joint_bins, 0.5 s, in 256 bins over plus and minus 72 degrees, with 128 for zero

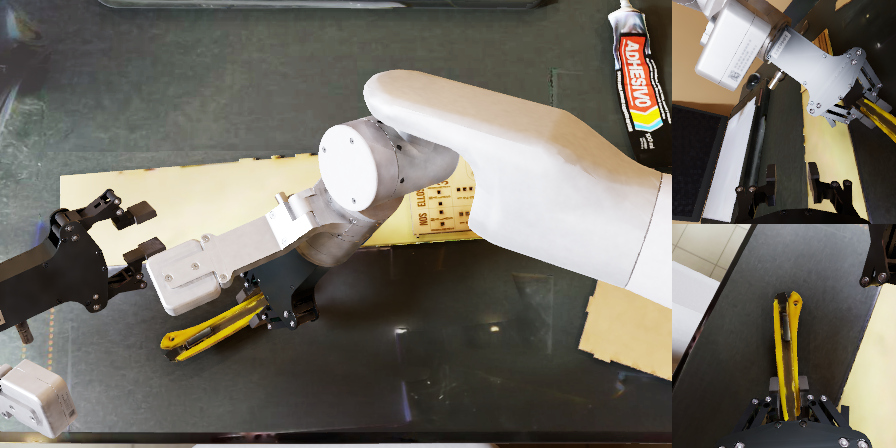R joints 59 22 -86 -91 13 30 60, 292 83 34, -25 43 -87, 88 48 -1, 17. L joints -17 79 65 -105 9 -33 11, 336 173 111, 50 -82 -28, -62 -12 -77, 30. Camera 140 9 871, 26 0 -97, 0 -100 0

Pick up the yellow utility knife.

139 134 129 134 147 145 137 0 128 128 128 128 128 128 128 107
